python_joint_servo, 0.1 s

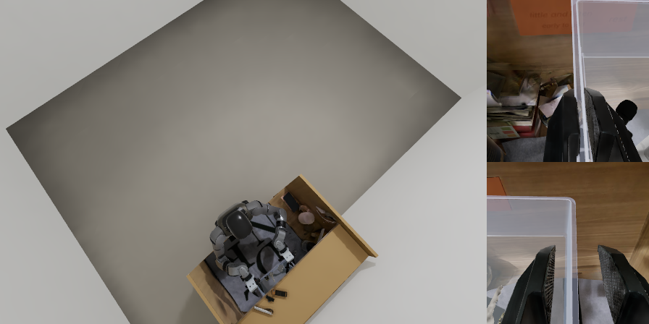R joints -53 -28 -1 -23 72 63 -58, 404 -124 288, 98 2 -20, 1 -100 -2, 31. L joints -55 47 -23 -16 -80 41 56, 416 126 252, 97 0 -26, 0 -100 -1, 6. Camera 28 34 1730, -21 15 -97, 59 80 0
right.servo_j([-0.917, -0.492, -0.010, -0.397, 1.258, 1.105, -1.006])
right.gripper.move(0.031)
left.servo_j([-0.951, 0.814, -0.398, -0.284, -1.399, 0.714, 0.983])
left.gripper.move(0.006)

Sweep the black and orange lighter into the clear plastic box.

right.servo_j([-1.012, -0.647, -0.147, -0.371, 1.473, 1.247, -0.862])
right.gripper.move(0.032)
left.servo_j([-0.953, 0.816, -0.391, -0.292, -1.398, 0.704, 0.974])
left.gripper.move(0.000)
